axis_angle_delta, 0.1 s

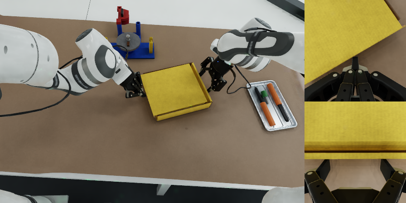R 549 -229 23, -14 39 -91, 95 33 0, 87. L 462 37 45, -11 -55 -83, -98 19 0, 0. Camera -9 7 837, 49 -1 -87, 4 -100 4

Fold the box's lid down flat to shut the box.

right position: 0.0 0.2 0.1; rotation: 0.98 0.19 -0.10 0.5; gripper: 8.8
left position: 0.3 -1.6 0.7; rotation: -0.95 0.00 0.32 1.1
